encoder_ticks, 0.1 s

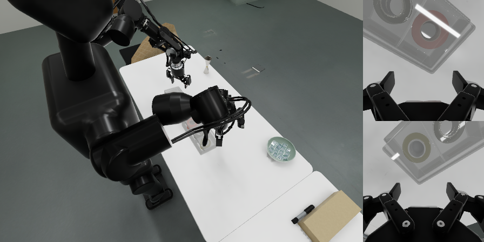R joints 100 -9 -46 67 27 8 -44, 417 -175 84, 11 -7 -99, 59 81 1, 87. L joints -94 18 41 -68 -16 -13 43, 422 234 83, 12 7 -99, -54 84 -1, 86. Camera 49 -468 846, 28 50 -82, 88 -48 0
3187,1949,1519,2805,2360,2136,1544,87,974,2254,2516,1279,1869,1900,2535,86

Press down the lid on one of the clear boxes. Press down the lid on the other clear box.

3170,1959,1517,2794,2356,2132,1554,87,990,2243,2520,1293,1872,1906,2524,87
